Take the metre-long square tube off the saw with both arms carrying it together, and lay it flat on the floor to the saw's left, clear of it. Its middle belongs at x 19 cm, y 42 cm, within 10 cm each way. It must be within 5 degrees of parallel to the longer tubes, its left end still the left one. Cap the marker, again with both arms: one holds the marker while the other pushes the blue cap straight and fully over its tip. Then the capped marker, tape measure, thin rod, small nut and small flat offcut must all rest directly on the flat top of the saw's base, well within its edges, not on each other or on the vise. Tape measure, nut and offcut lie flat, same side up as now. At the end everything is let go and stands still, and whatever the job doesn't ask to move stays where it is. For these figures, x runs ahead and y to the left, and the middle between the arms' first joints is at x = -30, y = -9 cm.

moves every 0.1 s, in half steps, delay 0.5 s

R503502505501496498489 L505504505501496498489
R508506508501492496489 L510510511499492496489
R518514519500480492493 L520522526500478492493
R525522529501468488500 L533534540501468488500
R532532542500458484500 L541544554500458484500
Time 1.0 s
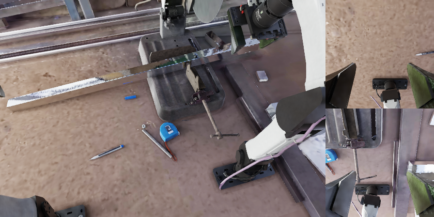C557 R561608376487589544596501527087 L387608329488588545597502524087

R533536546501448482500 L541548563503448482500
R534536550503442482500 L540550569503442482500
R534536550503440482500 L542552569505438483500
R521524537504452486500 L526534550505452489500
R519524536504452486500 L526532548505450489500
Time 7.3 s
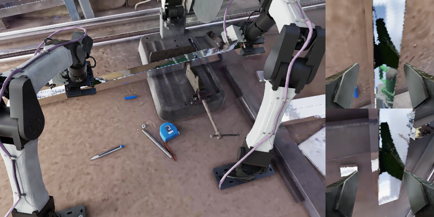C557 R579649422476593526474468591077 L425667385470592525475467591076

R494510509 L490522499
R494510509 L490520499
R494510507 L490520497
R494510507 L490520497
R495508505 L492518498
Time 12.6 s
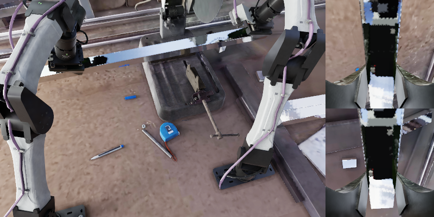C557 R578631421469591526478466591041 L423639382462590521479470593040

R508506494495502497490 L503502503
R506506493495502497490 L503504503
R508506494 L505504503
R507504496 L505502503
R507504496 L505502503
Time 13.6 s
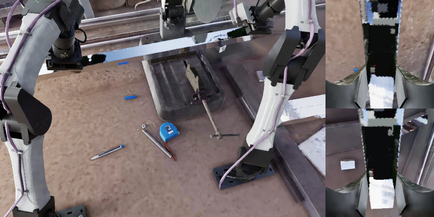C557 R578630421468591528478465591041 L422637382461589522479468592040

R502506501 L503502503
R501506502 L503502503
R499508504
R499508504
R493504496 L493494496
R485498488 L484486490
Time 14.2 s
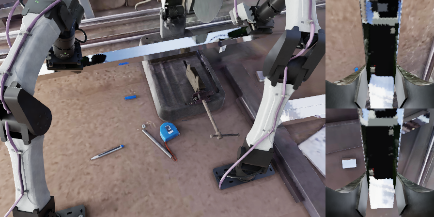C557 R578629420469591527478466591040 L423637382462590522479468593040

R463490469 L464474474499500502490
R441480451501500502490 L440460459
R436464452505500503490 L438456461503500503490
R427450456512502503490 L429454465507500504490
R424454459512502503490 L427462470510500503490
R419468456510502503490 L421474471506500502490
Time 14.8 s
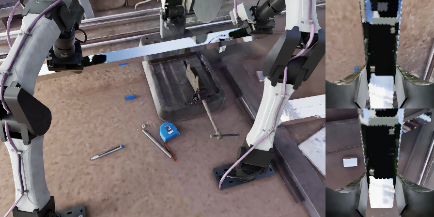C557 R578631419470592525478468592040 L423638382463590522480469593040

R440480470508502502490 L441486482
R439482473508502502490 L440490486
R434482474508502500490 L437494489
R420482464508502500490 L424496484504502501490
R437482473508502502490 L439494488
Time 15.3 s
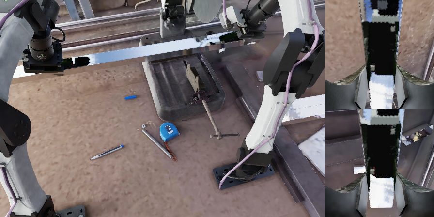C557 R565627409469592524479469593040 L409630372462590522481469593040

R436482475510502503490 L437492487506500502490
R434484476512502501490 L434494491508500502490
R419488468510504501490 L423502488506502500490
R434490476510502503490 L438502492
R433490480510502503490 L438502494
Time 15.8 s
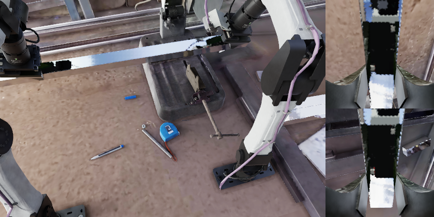C557 R551626403469592523479470593040 L395629366462590521481470593040

R432490482512502503490 L435502497506500500490
R421492477510502501490 L422508496506502500490
R436492483510502503490 L438506498506502500490
R434494484510502503490 L438508498506500500490
R431498486512502503490 L434510499506500500490
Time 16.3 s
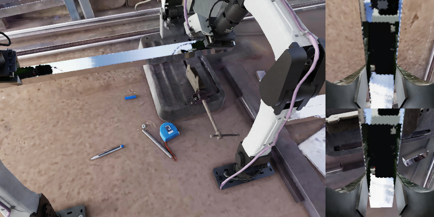C557 R538626398468592523479469593040 L383628360462590522481469593040

R415500484512502503490 L420512497509500498490
R433500488510502503490 L437512502507502498490
R432504490510502503490 L436518506507502498490
R428512497510502503490 L433524509505500497490
R414518498508502502490 L417532507
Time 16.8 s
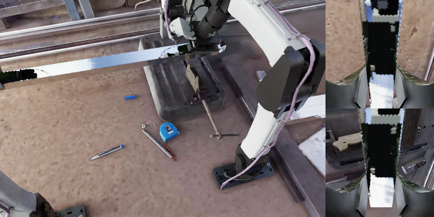C557 R526626394469592524479469593040 L370629357462590522481469593040

R427520501506502502490 L431534511
R424526507506502502490 L427542518
R423524509508502502490 L422550529505502495490
R413522508510504503490 L410554534507502496490
R427514512510502503490 L426544536507502496490
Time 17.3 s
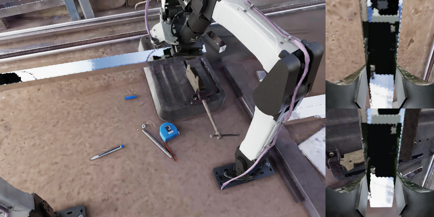C557 R512627389468591526479466592040 L356628351461589524481466592040

R422514514511502505490 L425540534509502496490
R419516518511502505490 L420538535509500496490
R406520519513502506490 L408542534511500497490
R421516516511502505490 L425540534509502496490
R421524516509500505490 L425548532509500496490
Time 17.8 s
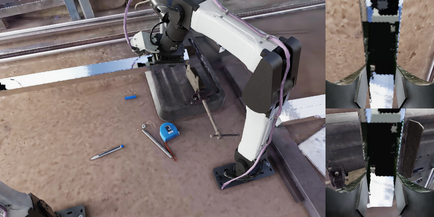C557 R498634387469592524477469592040 L343634347460589521479469593040

R423526519509500505490 L425552532507500496490
R411530522511500505490 L414556535509500496490
R427524518511500505490 L431548535509502496490
R427530518511500505490 L430554531509500496490
R426532522509500505490 L432558531509500496490
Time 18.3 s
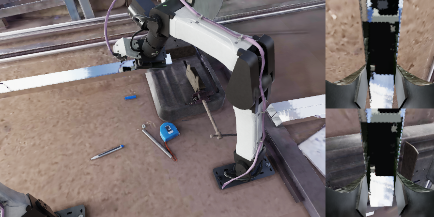C557 R486639387469592524477468592040 L331639346460589521479468592040

R414538529511500505490 L420564537510500494490
R429532525511500505490 L435558534510500494490
R432538521509500505490 L437566533510500494490
R438540523509498505490 L445572529508500494490
R428548530509498505490 L435576533510498494490
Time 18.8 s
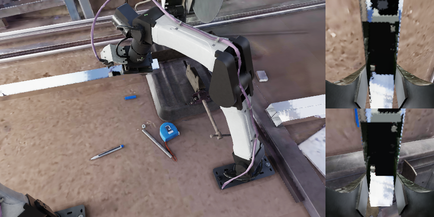C557 R474646389469592524476468592040 L320645347459589521478468592040

R440538523509498505490 L446566531510500494490
R440544521509498505490 L449576530510500494490
R445546521509498505490 L452578526510500494490
R441548526511498505490 L449578528510498494490
R449540522511498505490 L458568526510500494490
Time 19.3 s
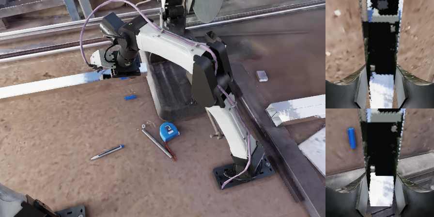C557 R463655393468591524476467591040 L309653349458588521478467592040

R456536517511498505490 L465566524510500494490
R465528514509498505490 L474562520510500494490
R467524516511498505490 L475558518510498494490
R467524516511498505490 L475556518512498495490
R469520515511498505490 L479554517510500494490
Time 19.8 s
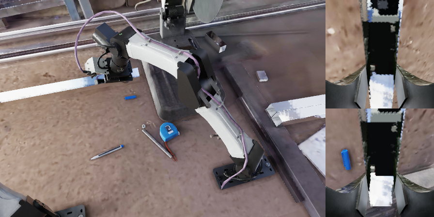C557 R455666396467591524475467591040 L301664351458588521477467592040

R474518512509498505490 L483554516510500494490
R477516510510498503490 L485556517510500494490
R479520509510498503490 L488562515508500492490
R481522507510498503490 L490564516508500492490
R484522506508500502490 L492566516508500492490
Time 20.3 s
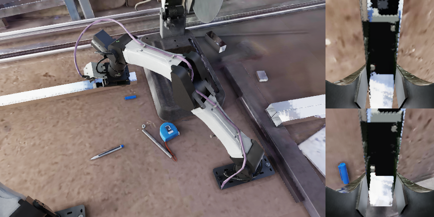C557 R453671396467591524475467591040 L299668352458588521477467592040

R486524507508500502490 L494570515506500491490
R488520505506500502490 L494568513506500491490
R486518505506498502490 L494560513506500491490
R486516505506498502490 L494556513506500491490
R486514505506498502490 L493554513506500493490
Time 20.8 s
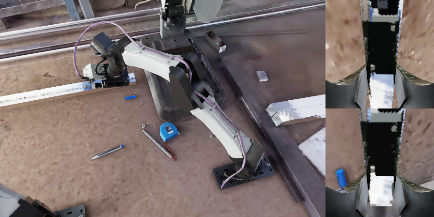C557 R451673397466591525476466591040 L297669352457587522477466591040

R486516505506498502538 L493554511506500493539
R486514505506498502538 L493554511506500493539
R487514503506498502535 L495552509504500493534
R491518495 L516566494494500484500
R498522491 L532578482485500477500
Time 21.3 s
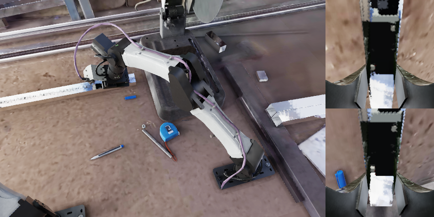C557 R451674397466591525475466591040 L298671352457588522477466591040

R502518492 L533580478483500477500
R503512495 L533574478483500479500
R502508499 L531554477484500481500
R502508499 L526528480487500486500
R502506499 L519510484492500492500
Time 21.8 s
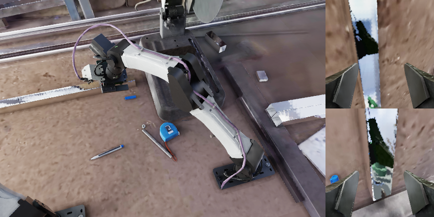C557 R449674398465589529475461589077 L292668357451582531480455587078

R502506499 L511502490495500497500
R502506499 L503500495
R502504499 L503498497
L501496498
L501496498
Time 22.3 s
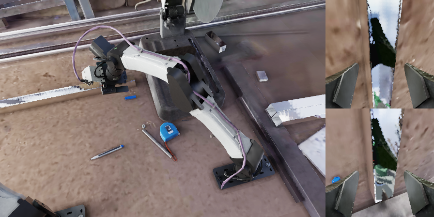C557 R449675398465589529475462589077 L296677354459587526476462589078

L499496498
L498496499
L498496499
L500496500
hold
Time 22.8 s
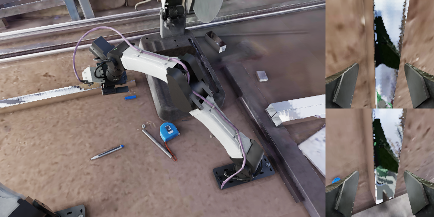C557 R450676398466589528475462589077 L297678354460588526475463590078

L499496498
L499496498
R502490499499500502500 L500488500
R502482501 L501478502501500504500
R506456502503500505500 L505454503504500507500
R507430504506500508500 L509428505506500510500
R509402505507500512500 L512400509509500513500
R513372506510500515500 L512374516512500518500
R512362485506498518500 L529374499507504514500
R510368461499496520500 L546388481502508509500
R508402430490492516500 L560420460494512500500
R501434409482490514500 L564446445488516497500
R497454396476490512500 L566464437485520494500
R490462383474488514460 L567472443486522492460
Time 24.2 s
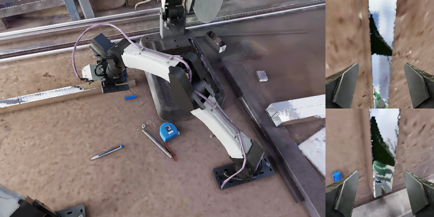C557 R451668398464588530476460588077 L299666354457585528478459589078

R486458380471490515460 L566472453487526493460
R488452383473492518473 L563472459489526495474
R488448412479496517500 L549474470493522496500
R489454410479494517500 L553476487493526496500
R487460408478494519500 L557480503493530496500
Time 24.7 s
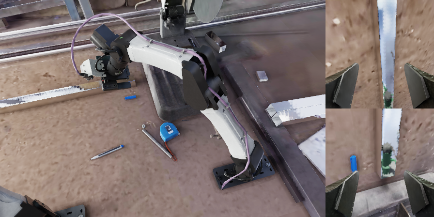C557 R453661385459589519471467590063 L311657345461589525483466593063

R489468394476494521500 L568486508491534494500
R481460416482496522500 L561484510495530495500
R472460420485496527500 L566482517495532495500
R469466421484496529500 L570480518495534497500
R475476408482494530500 L575482522495536497500
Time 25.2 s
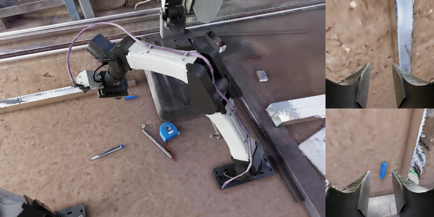C557 R453662369457590504467481592037 L318656339466592522493474596037

R471470424484494529500 L566482517497530495500
R466468425484494531500 L564482517497530495500
R462468424485496533500 L564484515497532495500
R468476409481494532500 L574486518495536495500
R469468423485496531500 L566482517497532495500
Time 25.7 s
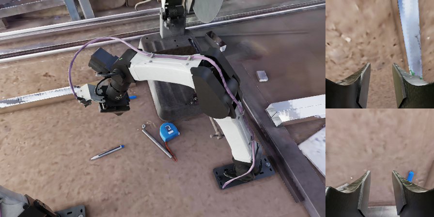C557 R454666353455589491464491593037 L328657341473594521509481598037

R464468424483496533500 L572482519498534493500
R462468424483496535500 L576484518498538493500
R467468423483496533500 L578486517498538493500
R465466429484494531500 L589486522496544491500
R464458441486496529500 L597486526496548491500
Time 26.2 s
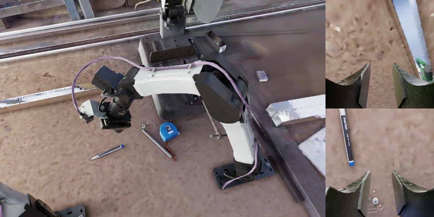C557 R454672338451585480460498592037 L338658345478595521526485595037

R467452462490498528500 L580486517498538491500
R472448474493500525500 L587488517498542491500
R474446481494500521500 L591488516498544491500
R476446483497500520500 L576486512498538491500
R479448484495498517500 L585486516499542489500
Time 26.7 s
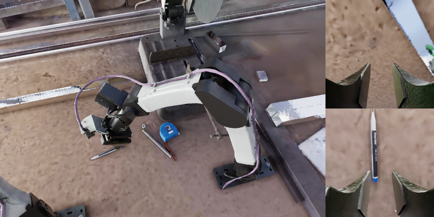C557 R453677327445579472457503590037 L349658350485597521545488588037

R479448484497498518500 L589486517499544489500
R483454485498498516500 L577486512501538490500
R488470491497498510500 L587488517501542488500
R497492495 L591492516501546488500
R502506499 L576492510501538490500
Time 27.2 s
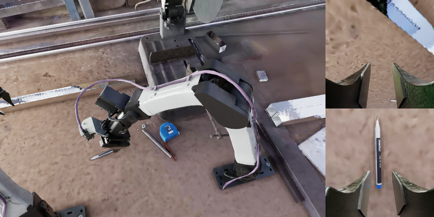C557 R452676326442576471458503591037 L362660354493598521564489576037

R502508501 L586494512501542488500
R501508502 L592494512499544487500
R501508502 L578494508499538487500
R501508502 L586496510500542485500
R501508502 L590500513502544486500
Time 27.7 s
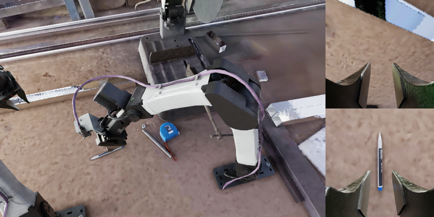C557 R449669323437571469456501590037 L375660359500598521580487559037

R501508502 L574500511502536486500
R501508502 L585504516502540486500
R501508502 L588506519502544486500
R501508502 L574506516502538486500
R501508502 L584510520502542486500
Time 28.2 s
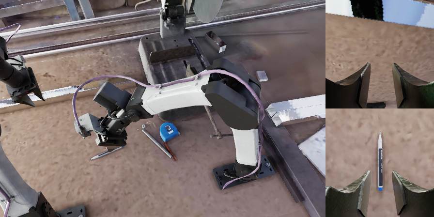C557 R449669323437571469456501590037 L387660362508597521591484539037

R501506502 L586512525504544485500
R501504502 L573510521504538486500
L582510526506542485500
L585508531508544486500
L571508529507536487500
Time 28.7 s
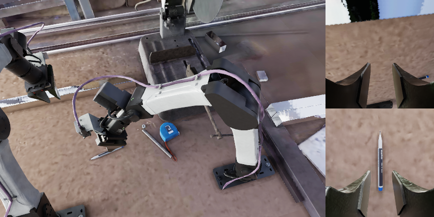C557 R449670323437571469456501590037 L401660366516597521597481517037

L583510530508540486500
L589510532510544484500
L574508532510536486500
L582508532512540485500
L588508534514544485500
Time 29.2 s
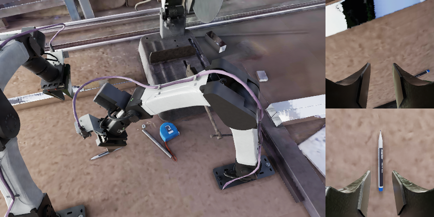C557 R449670323438572469456501590037 L414661369524595519597477494037

L574506532512536485500
L584508535514540485500
L590510536515542483500
L576508533514536485500
L586510533517540484500
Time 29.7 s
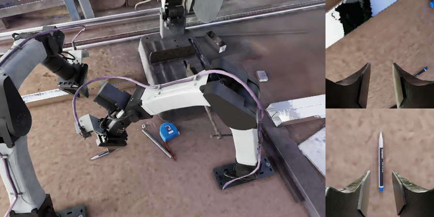C557 R449670323438572469456502590037 L426663372531594517593474472037

L591510532519544482500
L578508533517536484500
L583510530519540484500
L581510530519542482500
L568508526517536484500
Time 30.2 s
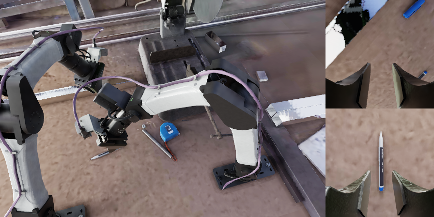C557 R449670323438572469456502590037 L438664376538591516583474451037

L565512521519540482500
L560514516523544483500
L557518511528550481500
L555528502528552481500
L551526495528552481500
